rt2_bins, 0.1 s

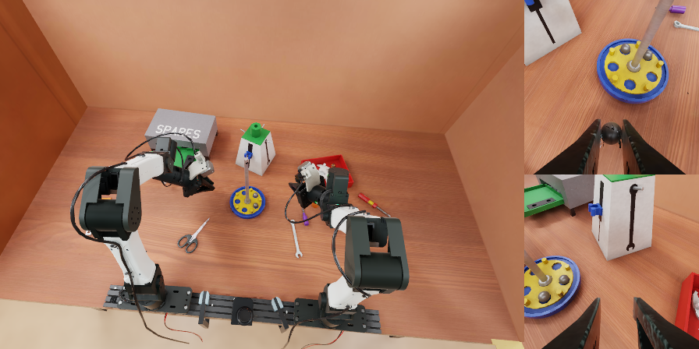R 376 -132 121, 63 62 -46, 70 -71 -1, 27. L 353 149 93, 19 -72 -66, -94 -34 10, 17. Camera -132 -47 920, 55 3 -83, 9 -100 2

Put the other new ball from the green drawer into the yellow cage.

0 128 128 128 128 128 128 181 122 110 122 122 126 115 252
